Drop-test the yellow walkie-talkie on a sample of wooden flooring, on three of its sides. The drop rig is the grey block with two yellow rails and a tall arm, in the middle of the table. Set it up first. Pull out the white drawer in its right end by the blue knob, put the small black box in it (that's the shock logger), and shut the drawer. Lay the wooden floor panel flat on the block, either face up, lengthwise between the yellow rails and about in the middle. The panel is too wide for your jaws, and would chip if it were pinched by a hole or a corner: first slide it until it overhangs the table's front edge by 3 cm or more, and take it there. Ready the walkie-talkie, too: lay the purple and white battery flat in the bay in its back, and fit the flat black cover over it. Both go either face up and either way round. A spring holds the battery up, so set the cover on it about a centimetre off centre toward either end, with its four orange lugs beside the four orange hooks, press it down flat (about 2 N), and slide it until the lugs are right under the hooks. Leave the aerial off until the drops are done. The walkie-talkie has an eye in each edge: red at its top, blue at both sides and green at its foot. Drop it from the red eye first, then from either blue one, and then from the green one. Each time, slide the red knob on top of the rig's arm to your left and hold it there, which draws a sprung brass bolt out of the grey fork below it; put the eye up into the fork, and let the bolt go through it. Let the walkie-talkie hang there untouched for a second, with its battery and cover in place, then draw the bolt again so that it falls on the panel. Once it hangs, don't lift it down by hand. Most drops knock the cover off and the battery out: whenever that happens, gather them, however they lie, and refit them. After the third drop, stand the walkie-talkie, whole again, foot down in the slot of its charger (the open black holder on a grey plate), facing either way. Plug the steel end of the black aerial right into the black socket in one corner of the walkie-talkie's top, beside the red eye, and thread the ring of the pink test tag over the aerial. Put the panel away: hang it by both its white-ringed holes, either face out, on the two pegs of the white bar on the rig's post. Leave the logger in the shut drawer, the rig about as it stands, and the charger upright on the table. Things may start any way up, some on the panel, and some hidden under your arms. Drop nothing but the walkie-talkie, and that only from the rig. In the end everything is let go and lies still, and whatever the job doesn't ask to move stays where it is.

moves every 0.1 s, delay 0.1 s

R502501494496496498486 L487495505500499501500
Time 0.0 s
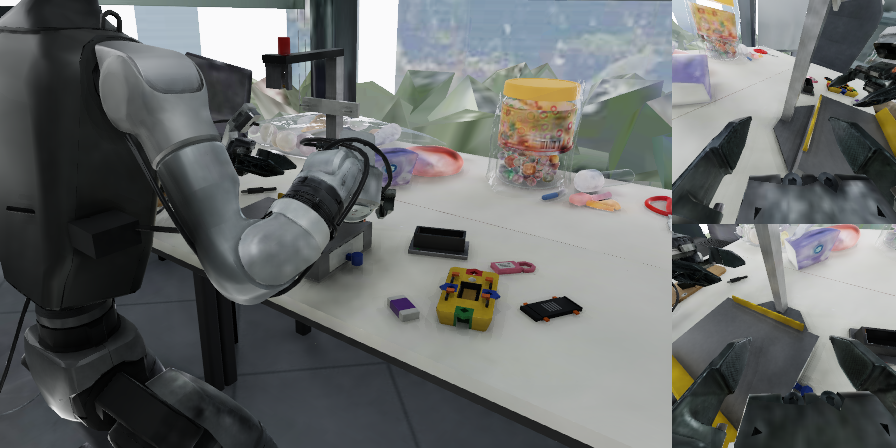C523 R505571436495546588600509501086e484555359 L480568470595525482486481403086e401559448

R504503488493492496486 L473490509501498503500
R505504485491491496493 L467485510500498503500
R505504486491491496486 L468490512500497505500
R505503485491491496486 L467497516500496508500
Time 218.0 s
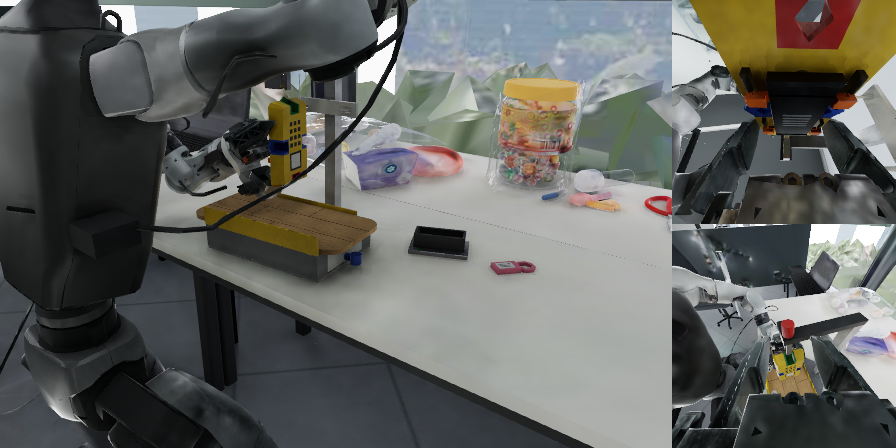C523 R488512436438533571575499566036e499503361 L484537440571447454556503583064e416540464

R496504503500500500479 L501496497
R498504502 L500497495500499500490
R499503500 L500499497
R499503500 L500500497
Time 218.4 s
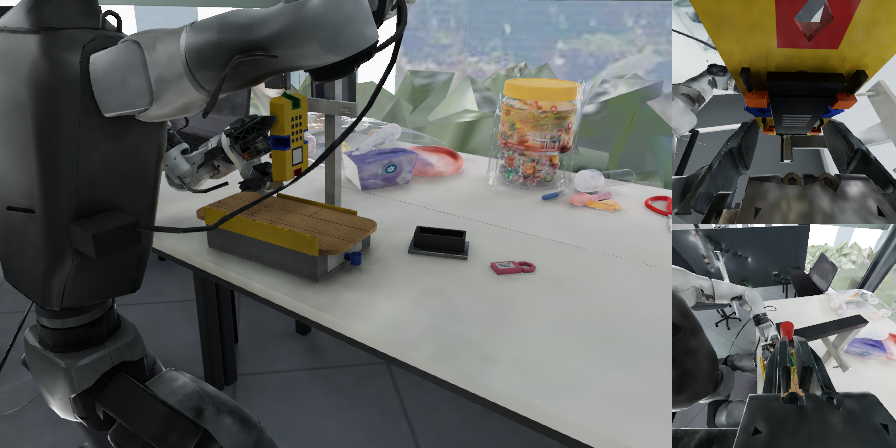C523 R488513437438533571575498566006e499503361 L484535439572447455554503584064e416539464

R496502502
R493502504
R491502505
R493501504
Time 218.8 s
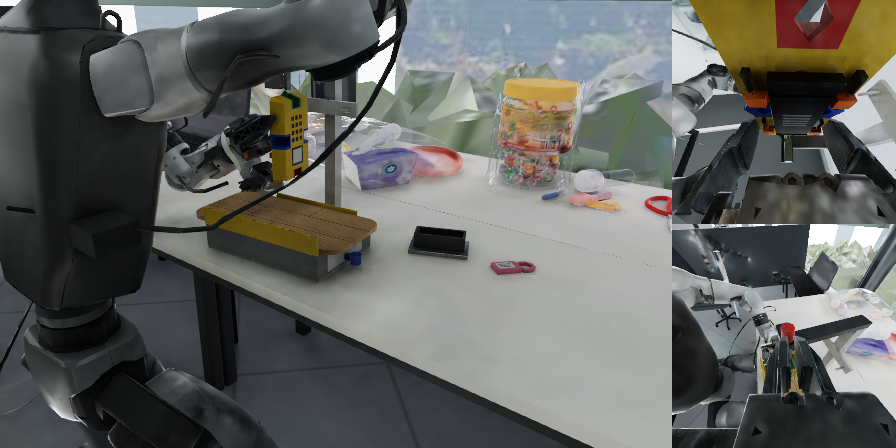C523 R486513438438533571575499566006e500503362 L484535439572447456554503584064e417539464

R493500504
R492500504
R492500504
R493500503
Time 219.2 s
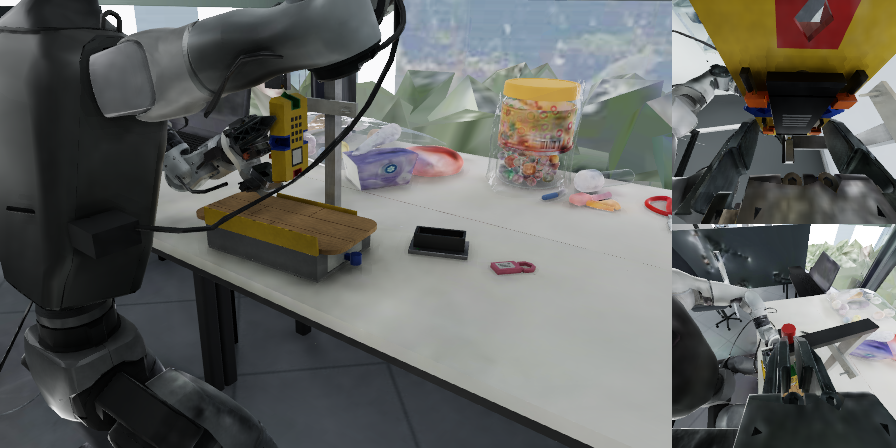C523 R484513439438533571575499566006e500503362 L484535439572447455554503584064e417539464

R496500502
R497500501
R497500501
R498500501
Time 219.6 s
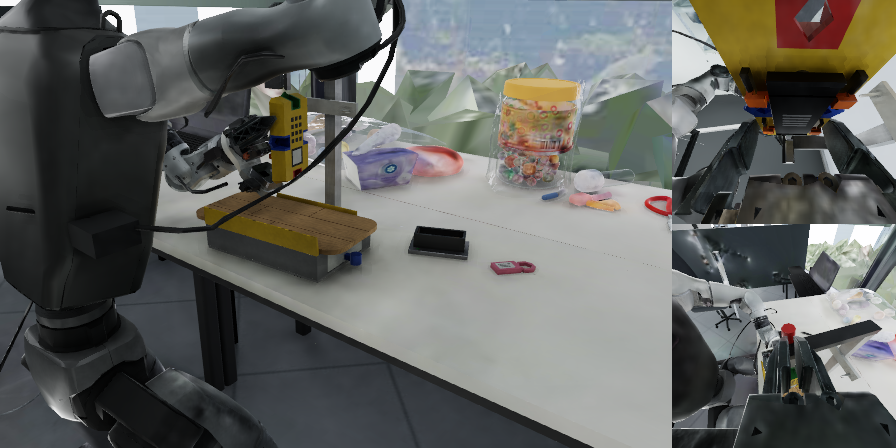C523 R483513440439533572576499565006e500503362 L484535439572447455554503584064e417539464

R498500501
hold
L500496501
L500492502
L499489501
L500490500
L500491499
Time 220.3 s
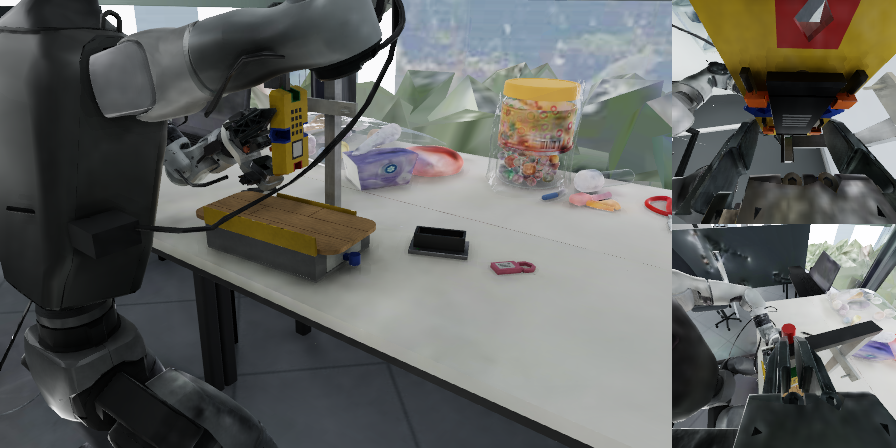C523 R483513440438533571576499566006e500503363 L484532439572447455554502584064e416537465

L500492499
L500495499
hold
hold
